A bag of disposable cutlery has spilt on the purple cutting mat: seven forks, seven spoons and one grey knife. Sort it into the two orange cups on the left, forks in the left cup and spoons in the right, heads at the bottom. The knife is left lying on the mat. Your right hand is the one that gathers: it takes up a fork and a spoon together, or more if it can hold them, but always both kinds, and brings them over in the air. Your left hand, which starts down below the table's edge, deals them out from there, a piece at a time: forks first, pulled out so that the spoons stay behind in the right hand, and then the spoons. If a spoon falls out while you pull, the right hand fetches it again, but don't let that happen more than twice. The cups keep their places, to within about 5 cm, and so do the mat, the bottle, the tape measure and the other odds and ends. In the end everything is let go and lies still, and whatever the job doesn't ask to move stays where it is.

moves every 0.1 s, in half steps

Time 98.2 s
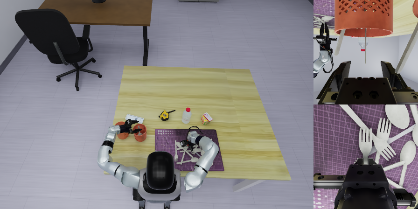C555 R555794369502600499522499402008e567717338 L473758390587531538460501592055e430738327

hold
hold
hold
hold
R500484500
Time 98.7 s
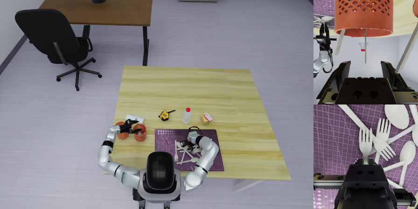C555 R555794369502600499522499402008e568717338 L473758390587531538460501592056e430738327

R502466501
R516466498500516500492
R529478493498530499492
R538492488497542501492
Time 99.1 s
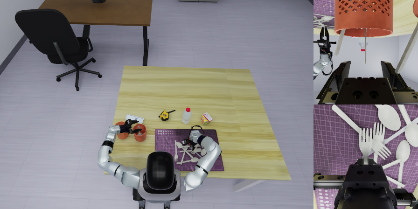C555 R558789369501600500511500401008e569714336 L473758390587531538460501592056e430738327

R539496490497544501492
R540498493499544502492
R540498493500544500492
R542498494500546500492
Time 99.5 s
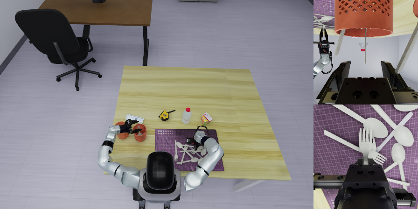C555 R565789367501600498486499401008e572714334 L473758390587531538460501592056e430738327

R542500494500546500492
R542500494500546500492
R542498494502546501492
R542498494501546503492
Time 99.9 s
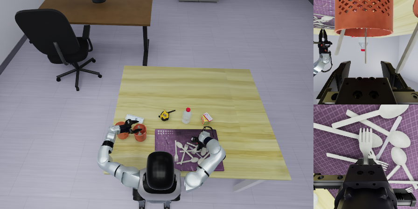C555 R573789366500600498460499408008e574715332 L473758390587531538460501592056e430738327

R543500492501546503492
R542500494500546500492
R544498495500546500492
R544498495500546500492
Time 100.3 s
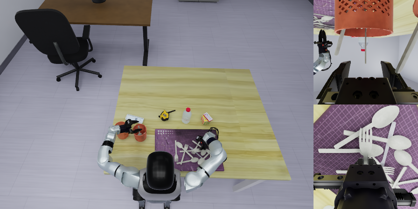C555 R580789365500600498437499422008e576716330 L473758390587531538460501592056e430738327

R544498493502546501492
R544498493502546501492
R544498493502546501492
R544498493500546500492
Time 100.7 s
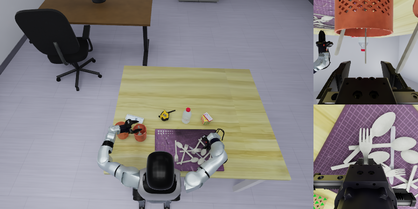C555 R587789364499600499419499441008e577718330 L473758390587531538460501592056e430738327

R545498491500546500492
R545498491500546500492
R543498492502546501492
R543498492502546501492
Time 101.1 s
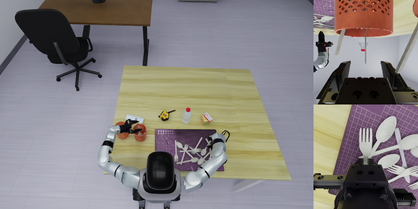C555 R595789362499600500406499465008e577721330 L473758390587531538460501592056e430738327

R543498492502546501492
R543500492500546500492
R544502493500544500492
R535500495501532498492
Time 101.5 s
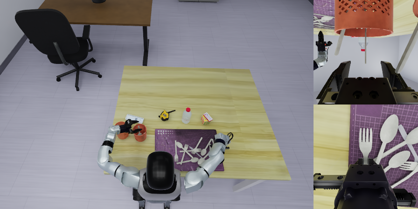C555 R601790361498600499401498488008e575726332 L473758390587531538460501592056e430738327

R528502497502518496492
R517508496502508496492
R512516497
R510514496
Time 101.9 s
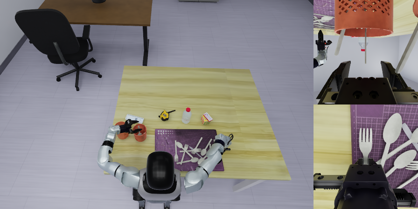C555 R602792360498600500400498494008e574731333 L473758390587531538460501592056e430738327

R509514499
R510512498
R512512498
R512504498
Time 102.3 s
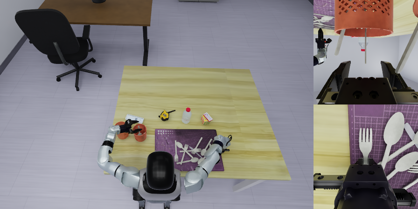C555 R602795360498600500400498494008e572734333 L473758390587531538460501592056e430738327

R512500498
R512496497
R513496495
R510496496
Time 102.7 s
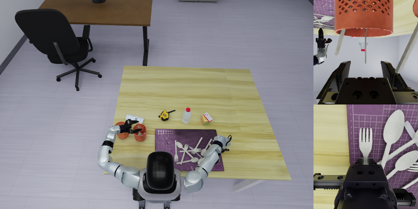C555 R602796361497600501400497495008e572736334 L473758390587531538460501592056e430738327

R510498496
R509498495
R508498497
R505498498
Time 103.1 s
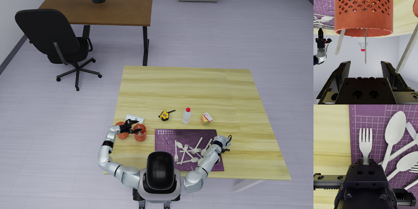C555 R603795360498600501400498495008e572736334 L473758390587531538460501592056e430738327

hold
hold
hold
hold
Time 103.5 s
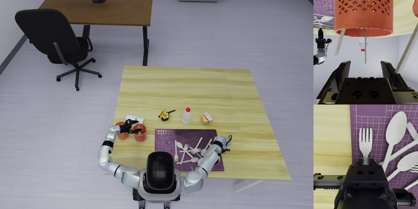C555 R603795360498600501400499495008e572736334 L473758390587531538460501592056e430738327

R500500500498498499516
R500500500498500499516
R500500500500500500513
hold
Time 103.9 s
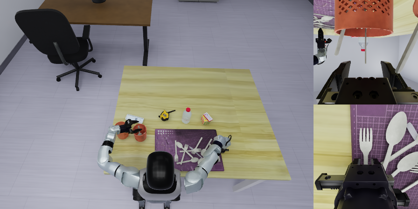C555 R603795360499600500400499494023e572736334 L473758390587531538460501592056e430738327

hold
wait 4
R500470500
R500440500
R494454499
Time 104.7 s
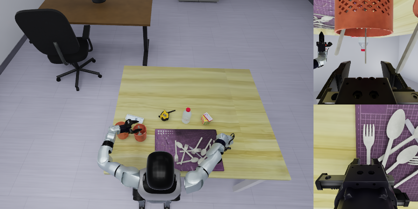C555 R605788361500600503400500496023e574730333 L473758390587531538460501592056e430738327

R483490493494496504500
R486508498495496502500
R493502501
R495502502
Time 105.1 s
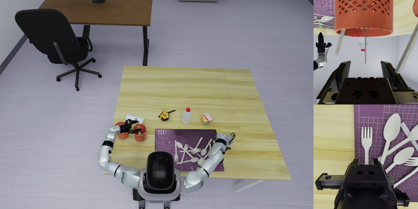C555 R603788360499600500400499494023e575727332 L473758390587531538460501592056e430738327

R495500502
hold
R497500503
hold
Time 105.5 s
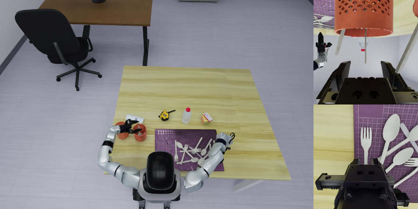C555 R603788360499600500400499494023e575726332 L473758390587531538460501592056e430738327

hold
R469500506501502507500
R439500511501502513500
R424504509499504517500
R428506517507506514500
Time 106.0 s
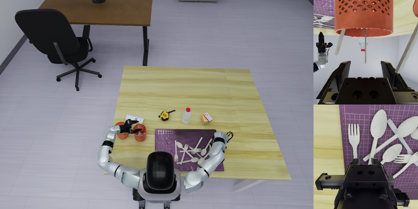C555 R596788362495600500400495495023e576723332 L473758390587531538460501592056e430738327

R435502525515508511500
R440500529517506512500
R464500533522508505500
R490502533524512499500
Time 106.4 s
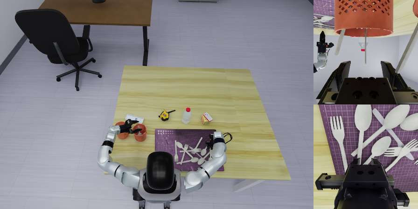C555 R590788365495599510400494500023e578721329 L473758390587531538460501592056e430738327

R499502528520512498500
R502502520516510498500
R505500513513508499500
R507502509511508500500e513516484
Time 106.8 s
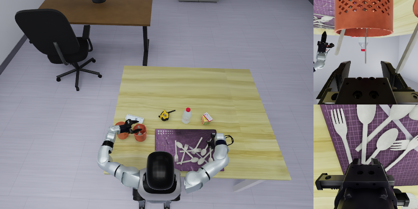C555 R592789368499598519400498506023e580722327 L473758390587531538460501592056e430738327

R504502510509508499500e511520485
R511498511510508498500
R514490517512508497500
R509494510509506499500
